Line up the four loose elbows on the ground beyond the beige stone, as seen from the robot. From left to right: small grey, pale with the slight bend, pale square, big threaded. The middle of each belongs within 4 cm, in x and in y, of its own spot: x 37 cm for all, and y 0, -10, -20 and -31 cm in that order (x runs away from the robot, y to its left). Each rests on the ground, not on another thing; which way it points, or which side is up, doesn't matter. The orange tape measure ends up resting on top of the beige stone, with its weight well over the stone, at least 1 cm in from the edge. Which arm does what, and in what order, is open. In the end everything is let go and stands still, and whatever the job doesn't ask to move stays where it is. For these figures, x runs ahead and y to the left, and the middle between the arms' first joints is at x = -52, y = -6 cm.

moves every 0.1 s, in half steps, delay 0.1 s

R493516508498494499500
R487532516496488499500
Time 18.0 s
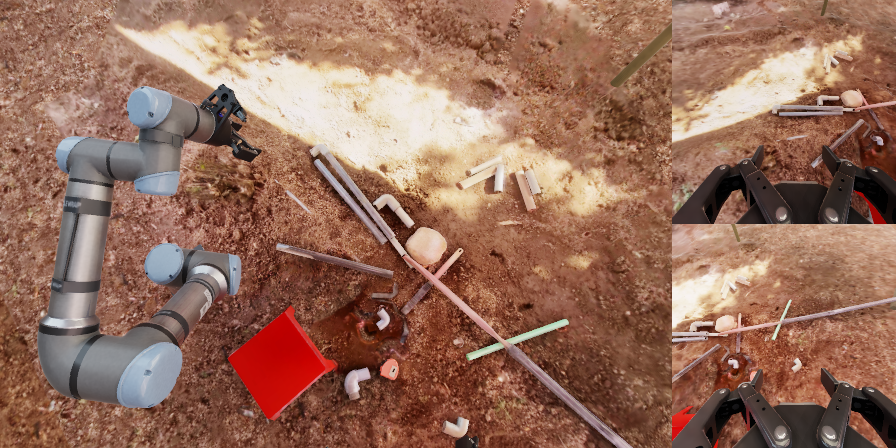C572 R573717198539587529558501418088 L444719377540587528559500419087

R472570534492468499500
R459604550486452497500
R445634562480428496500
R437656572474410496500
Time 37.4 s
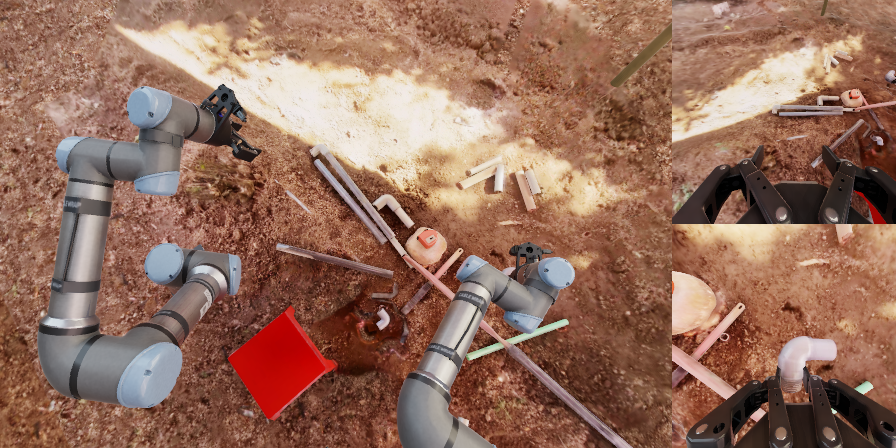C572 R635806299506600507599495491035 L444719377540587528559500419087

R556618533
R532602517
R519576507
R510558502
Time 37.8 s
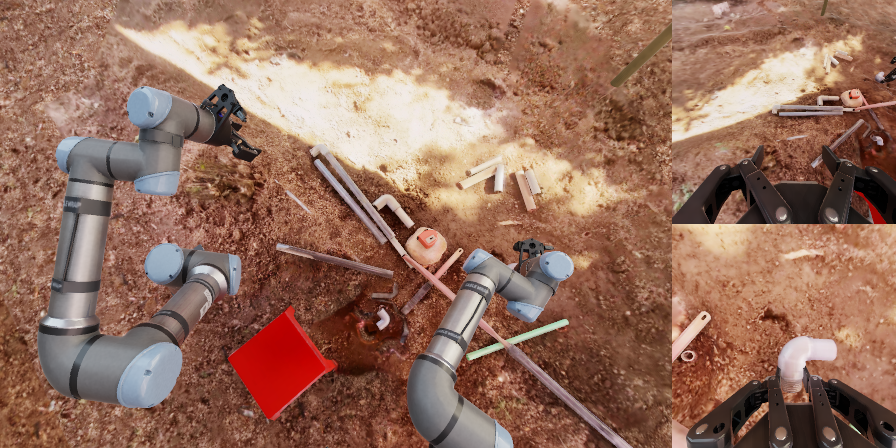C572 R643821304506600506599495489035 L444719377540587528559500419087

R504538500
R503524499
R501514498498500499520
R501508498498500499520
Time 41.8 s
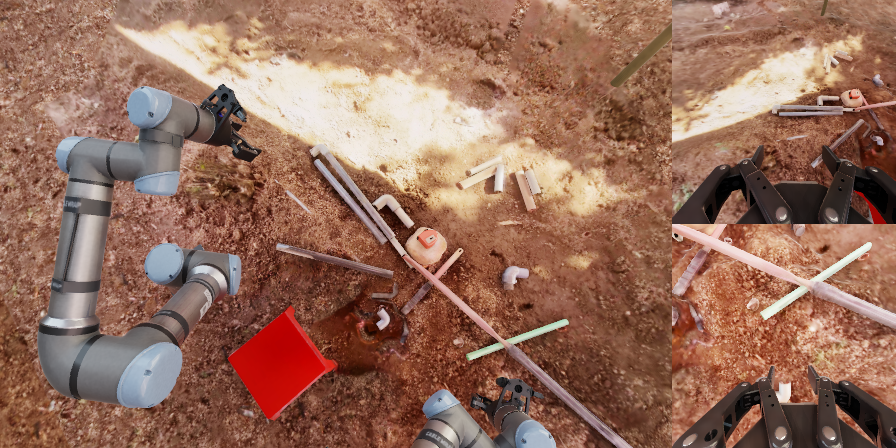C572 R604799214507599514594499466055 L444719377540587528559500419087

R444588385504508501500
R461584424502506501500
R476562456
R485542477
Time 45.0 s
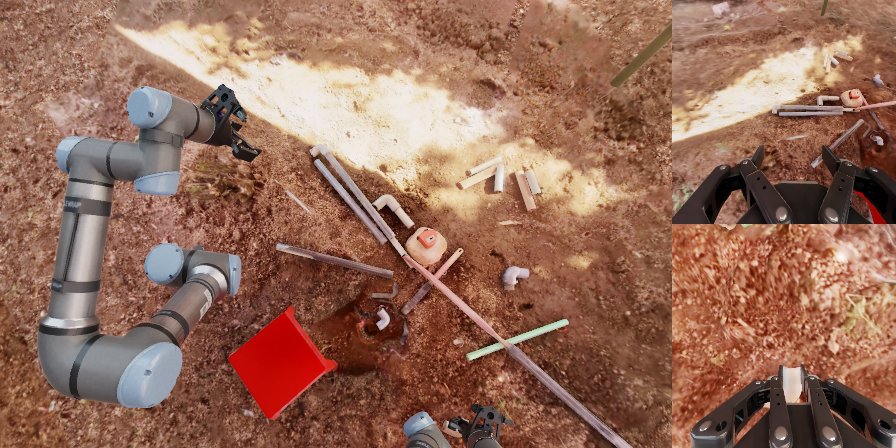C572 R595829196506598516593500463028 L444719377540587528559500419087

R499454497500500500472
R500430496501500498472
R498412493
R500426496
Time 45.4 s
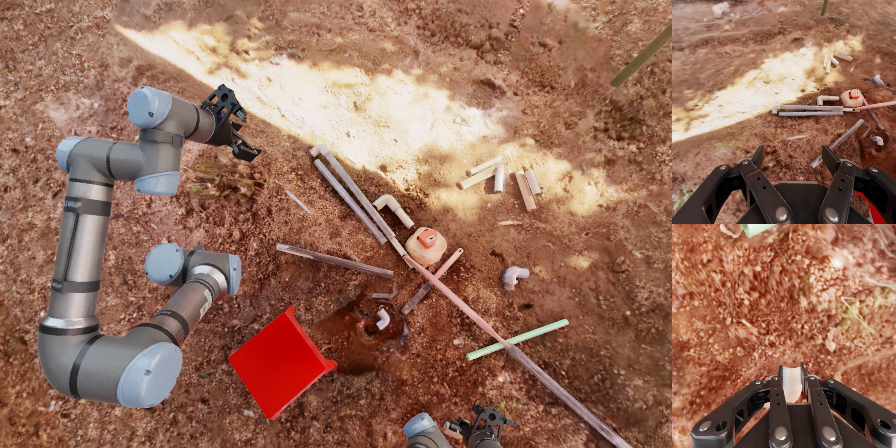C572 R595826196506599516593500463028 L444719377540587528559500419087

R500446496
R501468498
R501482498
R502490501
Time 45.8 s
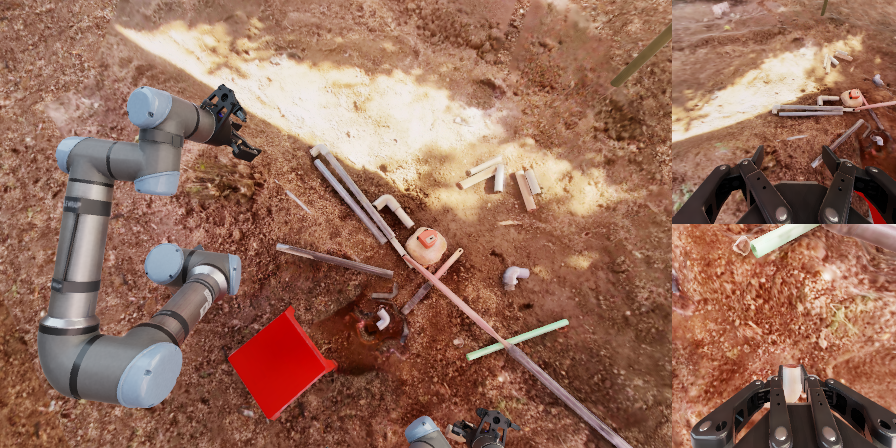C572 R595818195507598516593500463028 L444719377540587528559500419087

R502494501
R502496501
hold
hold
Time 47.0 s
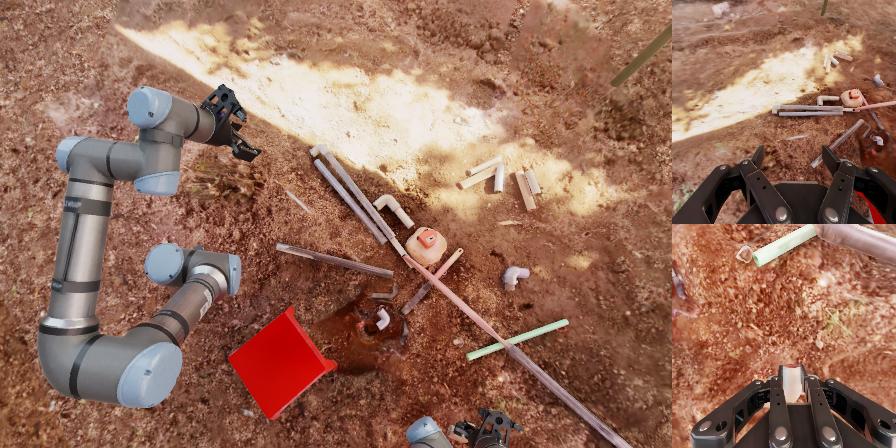C572 R595813196507598516593500463028 L444719377540587528559500419087

R545410642
R553424676506504502490
R560438698508504501490
R561454709508504501490
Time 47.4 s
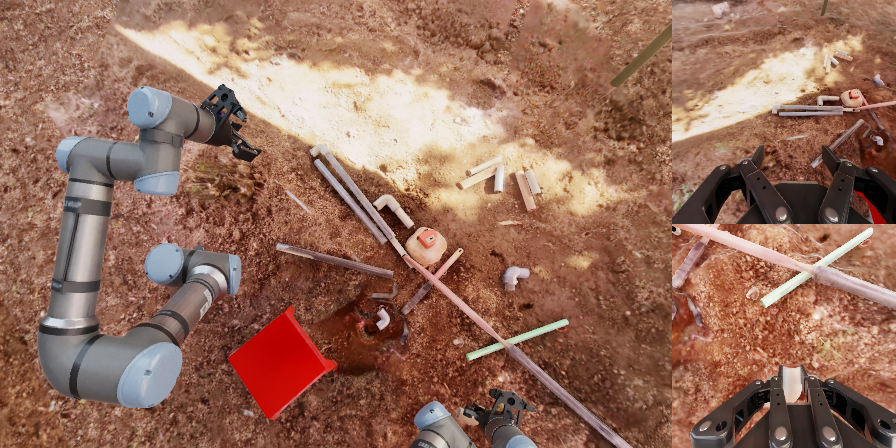C572 R600803211507598518593500462028 L444719377540587528559500419087

R565466717510504502490
R566478720510506502490
R565486721512506503490
R567492722512506503490
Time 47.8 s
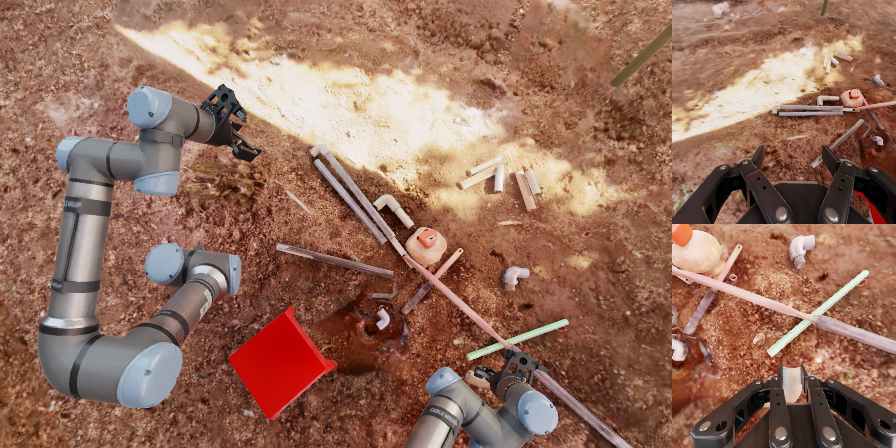C572 R609798237507597521592502460028 L444719377540587528559500419087

R567496722512506503490
R567502722512506503490
R566506724512506503490
R564512723512506503490
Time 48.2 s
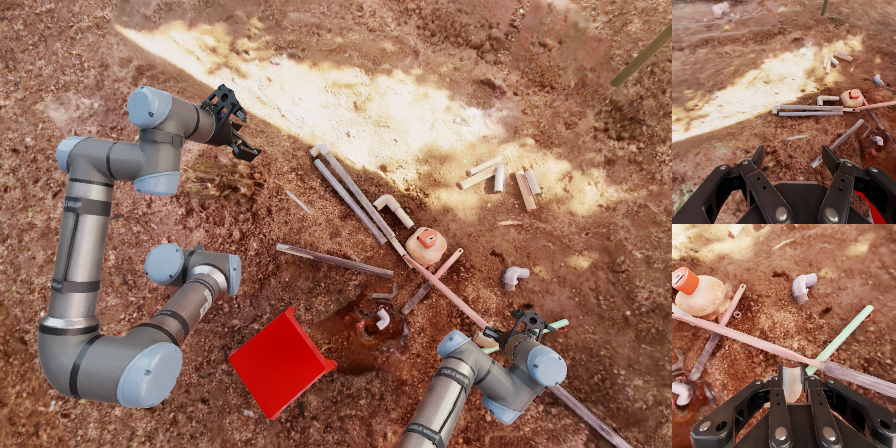C572 R617797263507596526591505458028 L444719377540587528559500419087

R564516723513506501490
R565524721511506500490
R566530720511506500490
R565542717510506502490
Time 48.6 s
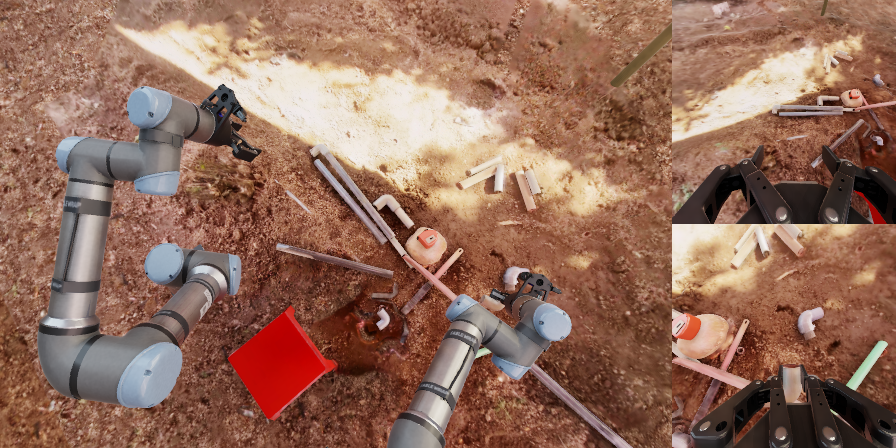C572 R625798287508595530590507456028 L444719377540587528559500419087

R563552716510506502490
R559574704510506502490
R555592692508506501490
R543606652506504502490
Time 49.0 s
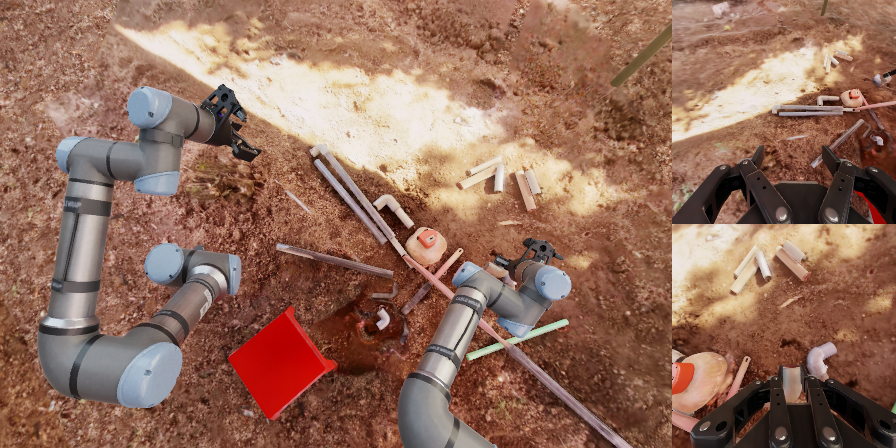C572 R634803316509593535588509454028 L444719377540587528559500419087

R531614618
R517606576
R509594549
R502574527
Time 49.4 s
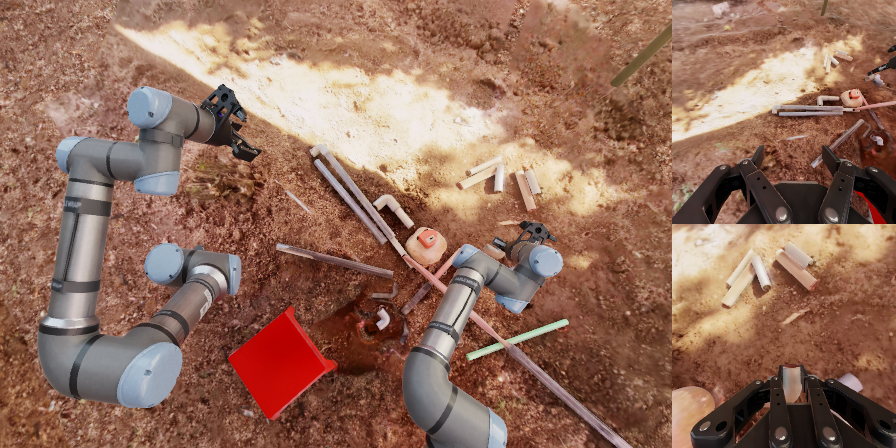C572 R639816331509593537588510453028 L444719377540587528559500419087

R500556517
R498540510
R498526506
R499516504502500501520
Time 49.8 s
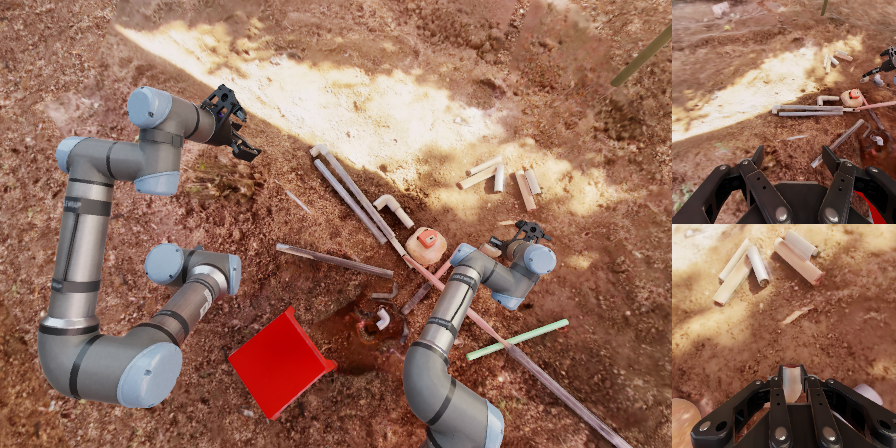C572 R639822334508593537588511453028 L444719377540587528559500419087

R497510503502500501520
R497508501500500500520
R496508499500500500520
R496508499500500500517
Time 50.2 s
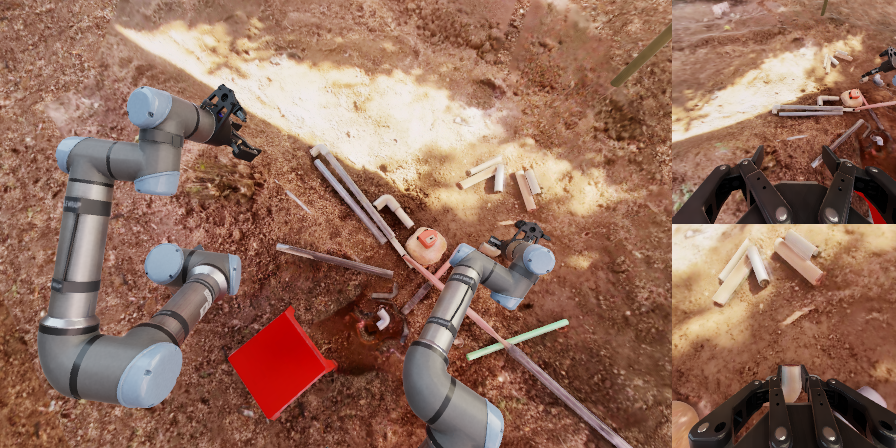C572 R639823334509592537588511453032 L444719377540587528559500419087

R498506499
hold
hold
hold
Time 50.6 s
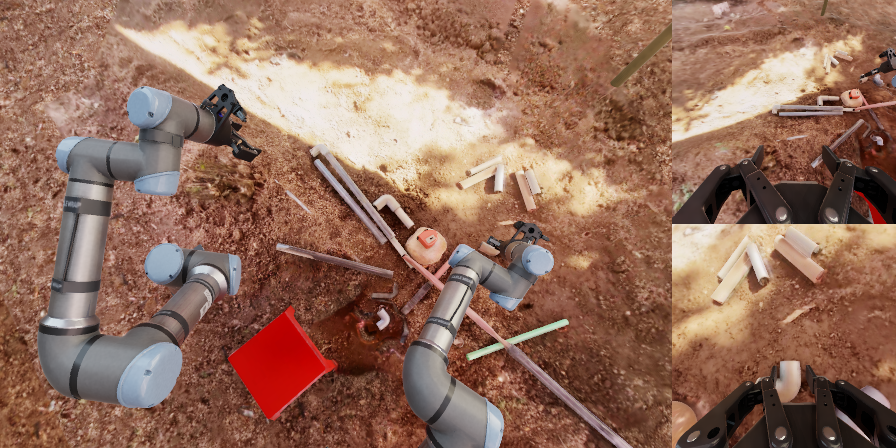C572 R639824334509592537588511453048 L444719377540587528559500419087

hold
R499482497
R496466494
R480432479
R464398466
R428380442501504498500
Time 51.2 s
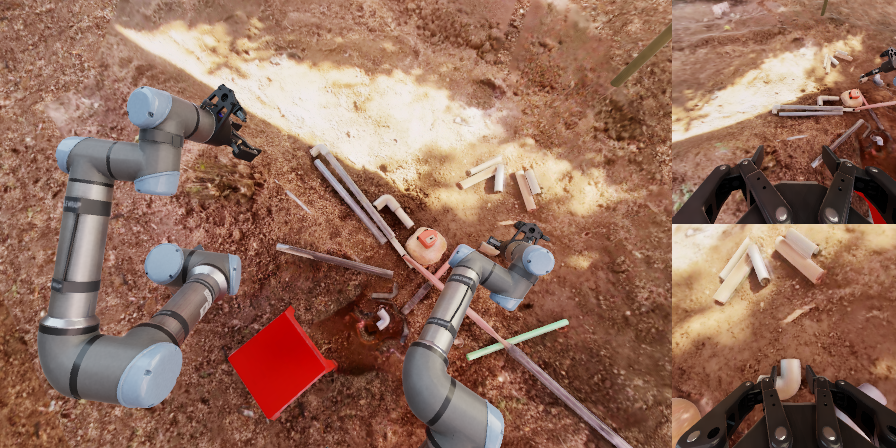C572 R638822333508592537588511453048 L444719377540587528559500419087

R398374421501506498500
R368384403501510496500
R345398391502514494500
R329418383503516493500
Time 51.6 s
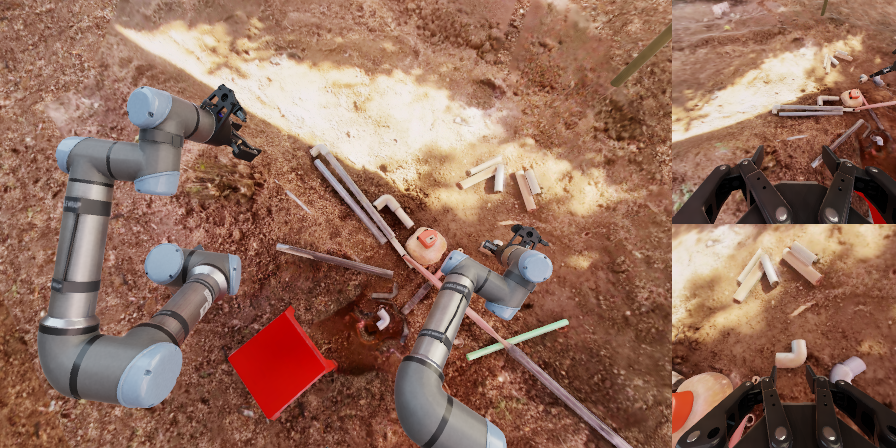C572 R627808325510592537586510451048 L444719377540587528559500419087

R320436377501518492500
R313452375502520490500
R311462374502522490500
R309474375504524489500
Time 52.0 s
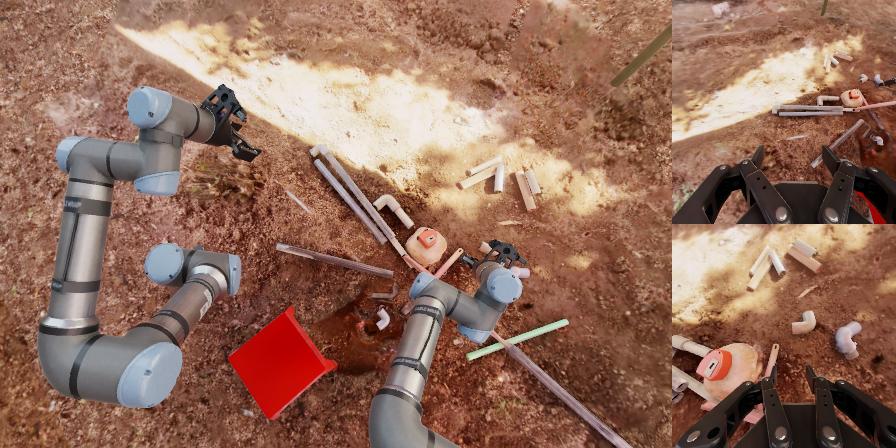C572 R606800311515592536583508445048 L444719377540587528559500419087

R309480375504526489500
R307488374504526489500
R307492374504526489500
R309498375504526489500
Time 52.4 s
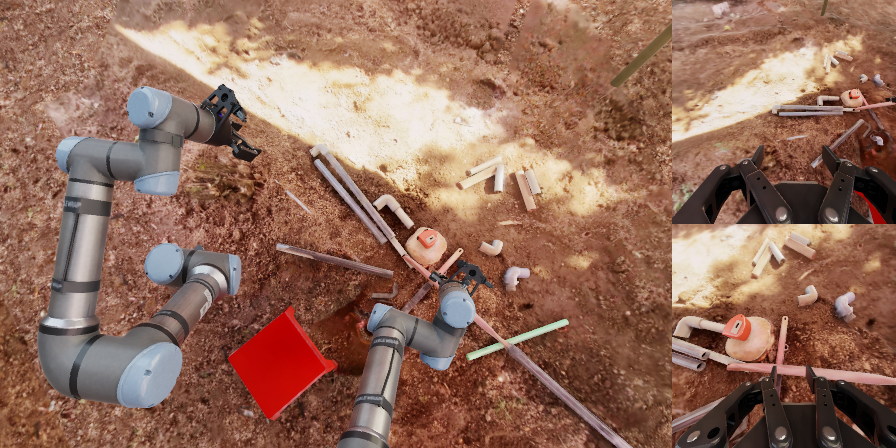C572 R585798298522591535578505438048 L444719377540587528559500419087

R309502375504526489500
R310510378504524491500
R310516378504524491500
R313532381504522491500
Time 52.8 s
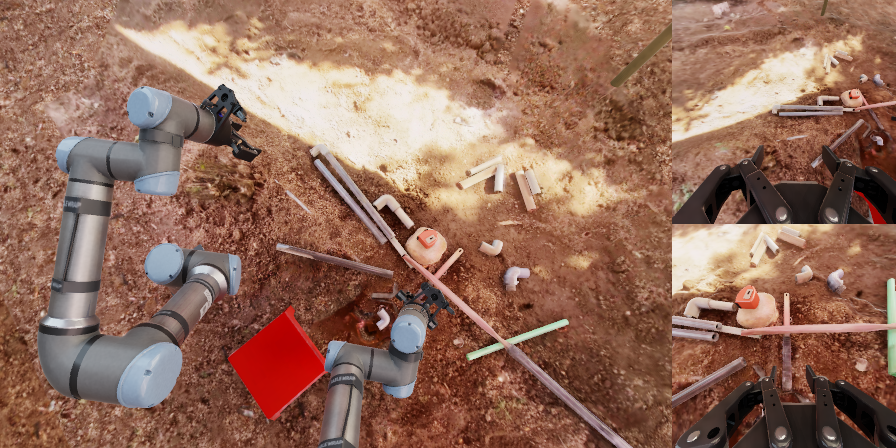C572 R559798282531589533570502429048 L444719377540587528559500419087

R316544382504520491500
R344566400503518493500
R372584417503514493500
R416584445502510494500
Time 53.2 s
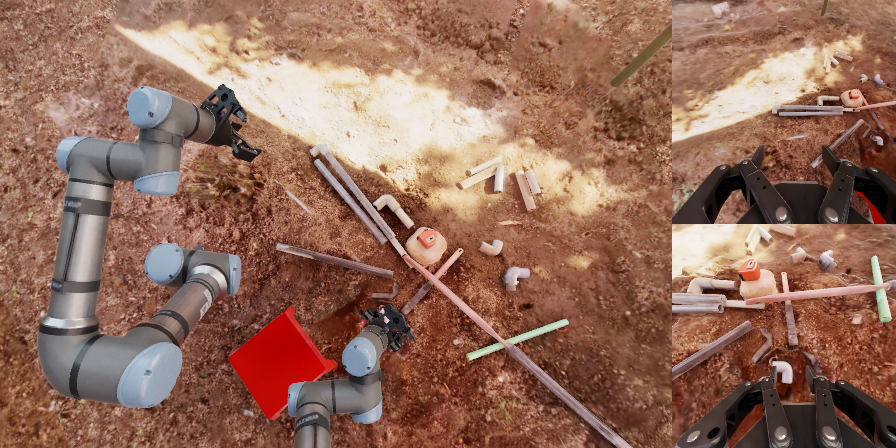C572 R536804268537588531564501423048 L444719377540587528559500419087

R452578470501508496500
R476556484
R490536494
R496518499
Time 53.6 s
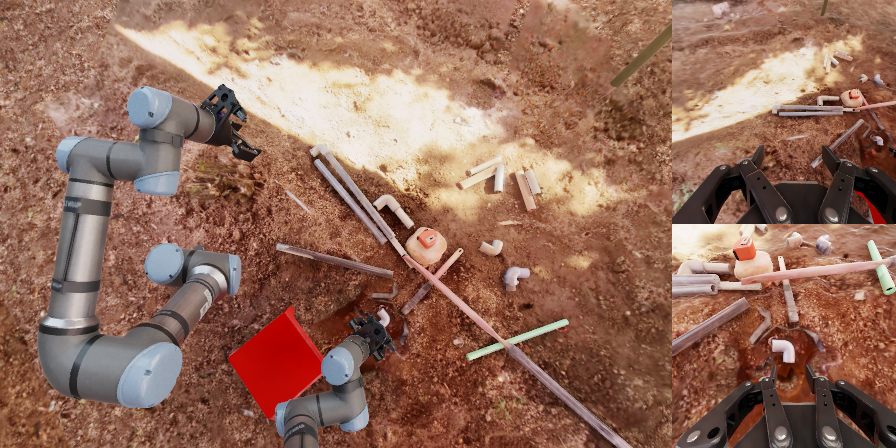C572 R529813263539587530561500421048 L444719377540587528559500419087

R498508499
hold
hold
hold
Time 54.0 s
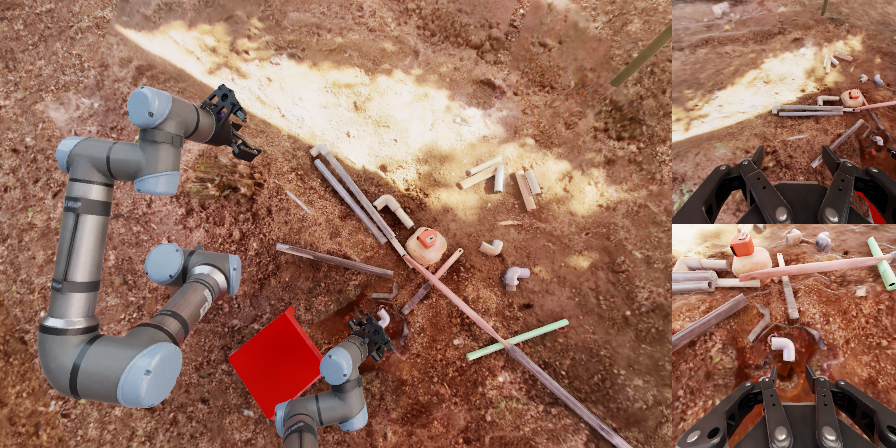C572 R528815263540587530560500420048 L444719377540587528559500419087

hold
R507510505
R513522510500496500500
R524546516
R532564523
R533568526
R531566525
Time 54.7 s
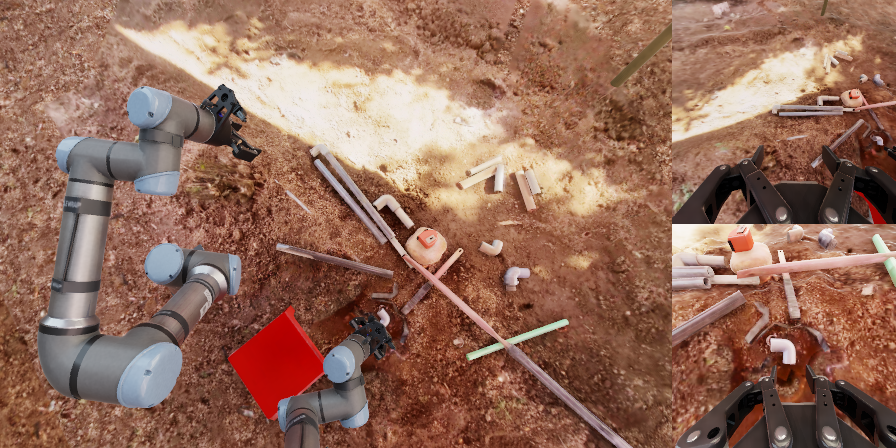C572 R530819265540587531561500421048 L444719377540587528559500419087

R526554521
R521546517
R515530512
R510518508
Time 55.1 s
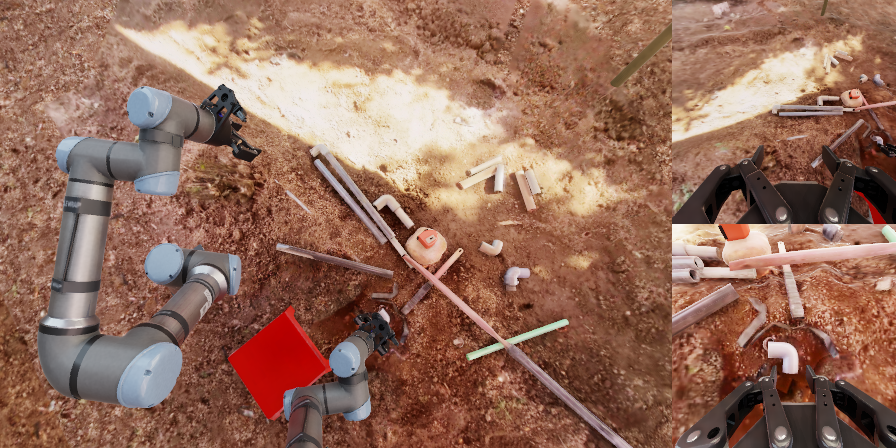C572 R534826267539587531562500421048 L444719377540587528559500419087

R505508504500500500460
R503500503500500500460
R501498503500500500460
R501496503
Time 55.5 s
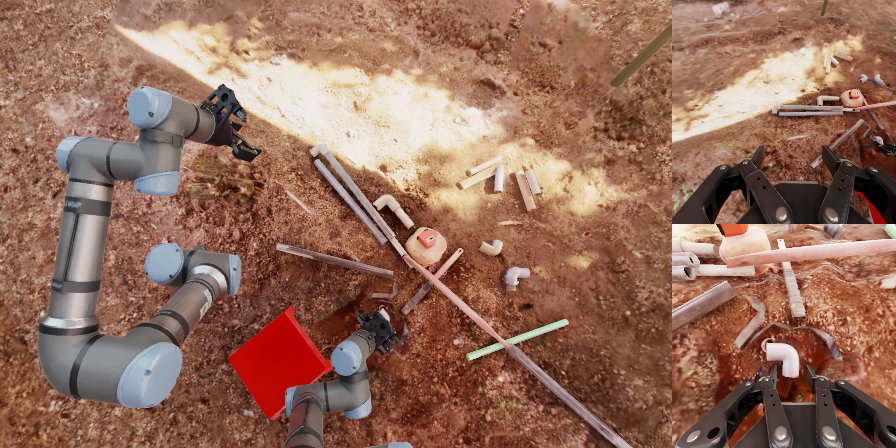C572 R534828268539587531562500421042 L444719377540587528559500419087

R502494501500500500464
R500494500500500500478
R497474497500500500478
R491456494500500500478
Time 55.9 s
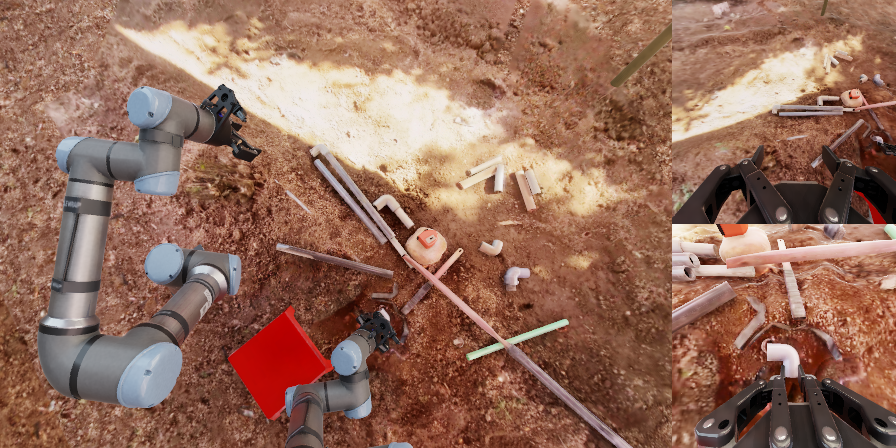C572 R535828268539587531562500421022 L444719377540587528559500419087

R485432490
R480416486
R484430487
R489448489
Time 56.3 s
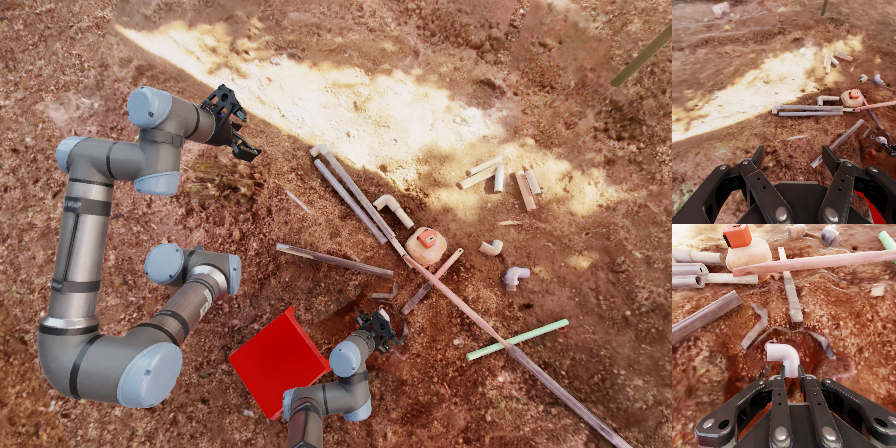C572 R533821267539587531562500421022 L444719377540587528559500419087

R494470493
R497484497
R499492497
R499496497
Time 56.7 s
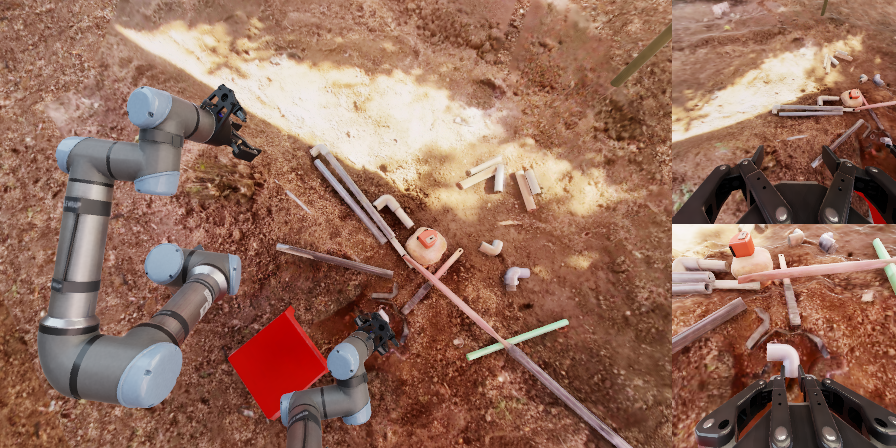C572 R532816266539587531562500421022 L444719377540587528559500419087

hold
hold
hold
hold
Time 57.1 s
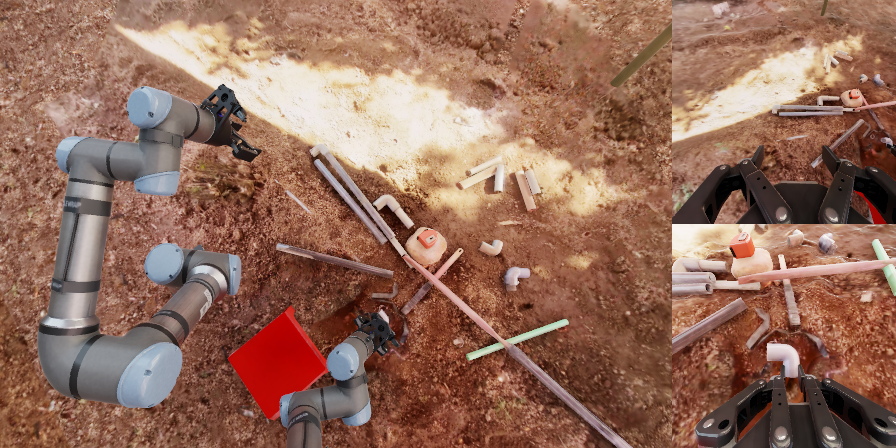C572 R532816266539587531562500421022 L444719377540587528559500419087

hold
R499484502 L496500505
R497466501 L491500512500496500500
R506432517 L480500529498492499500
R516402534 L470500542497486501500
R546390574500494500490 L454498561496480500500
R571388608499492502490 L439498577496476500500
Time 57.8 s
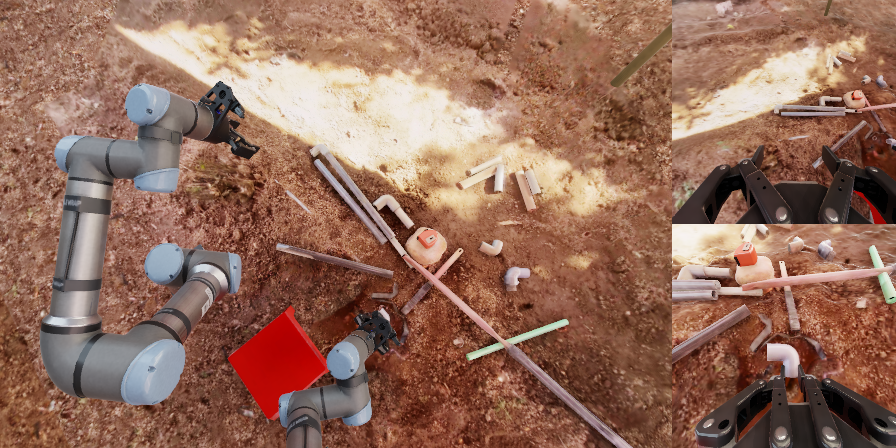C572 R533809267540587530562500421022 L442719379539587529561499421087

R598404640499488502490 L418498592494470500500
R615420660499484504490 L403498604494466500500
R627442673497482503490 L382498613492462499500
R636460678497480503490 L367500619492458499500
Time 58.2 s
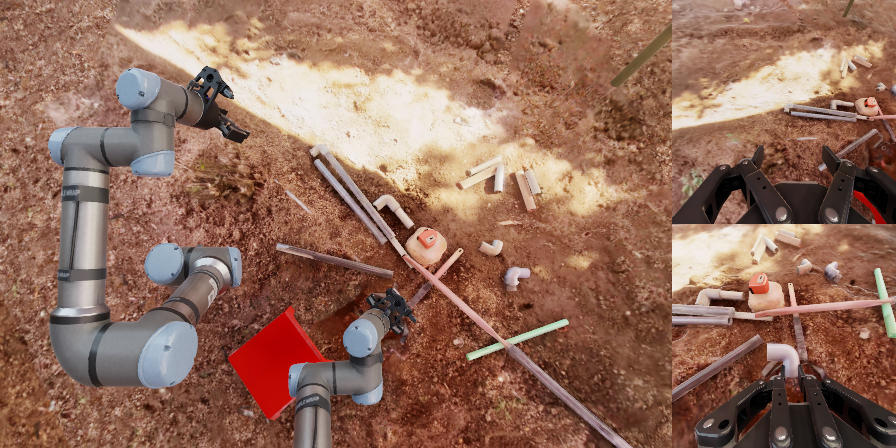C572 R542797282537587532565500424022 L433719390535588531570497429087

R639474682497478503490 L346500622490454498500
R640484684497478503490 L330502624490452498500
R642494685497476503490 L309504618488448497500
R642502685497476503490 L294506612488446497500
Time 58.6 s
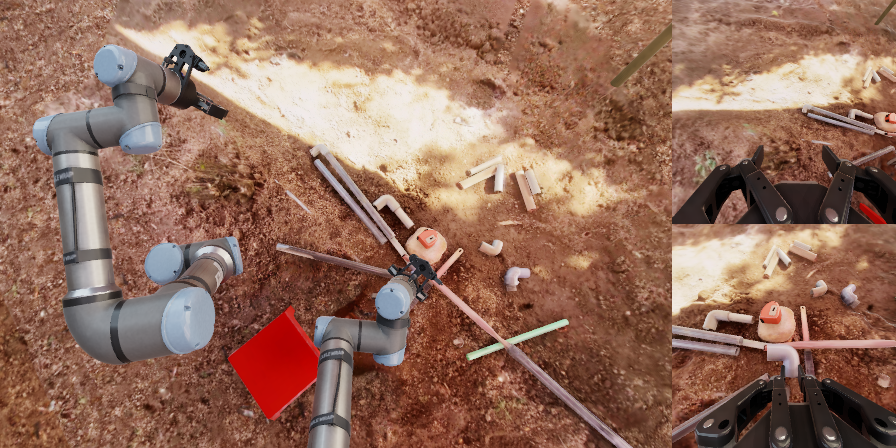C572 R558793304533588534572500430022 L416719404529589534582495443087

R642510685497476503490 L280508600489446496500
R642518685497476503490 L266508591489444496500
R641530682497476503490 L256510573489444496500
R639540682496476505490 L250512561490444494500
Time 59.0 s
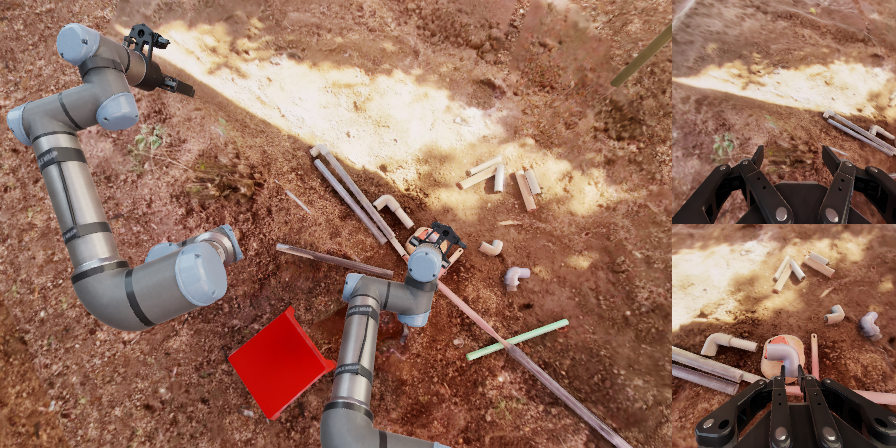C572 R575794327529589536578499438022 L391720417523591536593491463087

R635560676496476505490 L247514542490444494500
R630578672497478503490 L246514527491446494500
R617604656497480503490 L251516509492448493500
R606628641497482503490 L256516496492448493500
